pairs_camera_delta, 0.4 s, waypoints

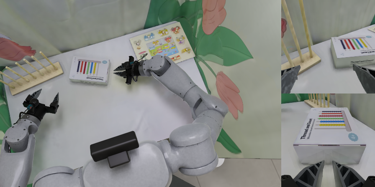R -126 -109 1204, -87 4 48, 11 -95 28, 11. L -412 0 1083, 18 -72 67, 98 20 -5, 78. Camera 1195, 0 -25 -97

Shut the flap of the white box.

R: position x=+27 y=-14 z=-50 rotation rx=+0.3 ry=+11.4 rz=-3.5 grip=+67 | L: position x=+0 y=+0 z=+0
